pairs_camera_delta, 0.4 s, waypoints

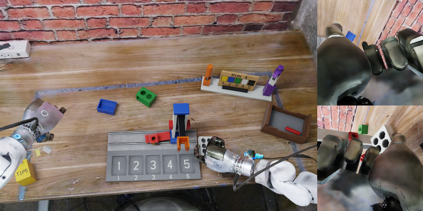R 178 146 1124, -15 -37 92, 98 4 18, 48, tips -4 -132 248, -3 -192 250, 12 -136 156, 36 -137 149, 50 -146 133. L -330 60 964, -29 19 94, 25 -93 27, 59, tips -47 137 231, -46 207 228, -16 150 130, 6 152 125, 21 164 111. Camera 1134, 0 -50 -87

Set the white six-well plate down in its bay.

R: position x=-69 y=+59 z=-13 rotation rx=-1.6 ry=+1.3 rz=-6.3 grip=-13 | L: rotation rx=+0.1 ry=+0.0 rz=-0.1 grip=+1 thumb thumb_x=+0 thumb_y=+0 thumb_z=+0 index index_x=+0 index_y=+0 index_z=+0 little little_x=+0 little_y=+0 little_z=+0
